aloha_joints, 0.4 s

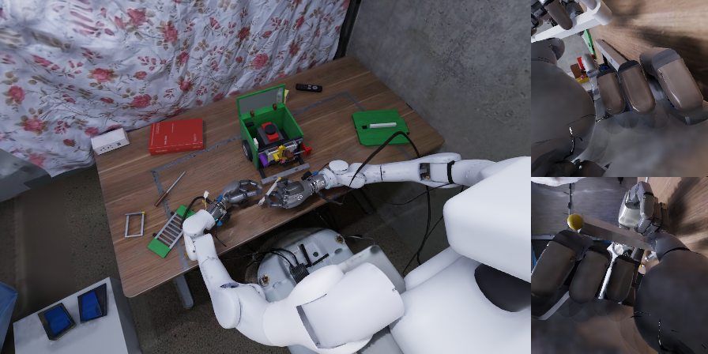R joints -27 -37 -74 -84 -119 -15 -47, 427 135 72, 75 63 -22, 42 -70 -57, 10, tips -57 -152 228, -58 -171 226, -25 -142 141, -5 -144 132, 11 -151 128. L joints 45 33 15 -58 -23 -21 -62, 454 150 83, -50 -87 -4, 70 -36 -62, 24, tips -70 147 215, -70 182 219, -35 149 126, -22 154 116, -3 163 109. Camera 30 341 963, 46 -23 -86, -45 -89 0
[0.788, 0.580, 0.267, -1.013, -0.407, -0.368, -1.075, 0.25, -0.070, 0.147, 0.215, -0.070, 0.182, 0.219, -0.035, 0.149, 0.126, -0.022, 0.154, 0.116, -0.003, 0.163, 0.109, -0.470, -0.646, -1.293, -1.465, -2.078, -0.270, -0.818, 0.10, -0.057, -0.152, 0.228, -0.058, -0.171, 0.226, -0.025, -0.142, 0.141, -0.005, -0.144, 0.132, 0.011, -0.151, 0.128]

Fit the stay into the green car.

[0.740, 0.610, 0.340, -0.952, -0.471, -0.412, -1.087, 0.28, -0.070, 0.147, 0.215, -0.069, 0.181, 0.218, -0.035, 0.149, 0.126, -0.022, 0.154, 0.116, -0.003, 0.163, 0.109, -0.470, -0.646, -1.293, -1.464, -2.078, -0.270, -0.817, 0.00, -0.057, -0.152, 0.228, -0.058, -0.171, 0.226, -0.025, -0.142, 0.141, -0.005, -0.144, 0.132, 0.011, -0.151, 0.128]
